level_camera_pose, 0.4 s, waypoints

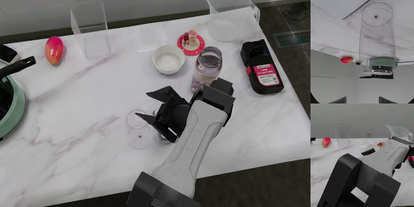R -27 596 296, -68 63 37, -43 6 -90, 60. Camera 804, 0 89 45, 100 0 0
R493649324432563537457506410060

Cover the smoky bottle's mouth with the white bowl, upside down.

R496648342473590533453518413060
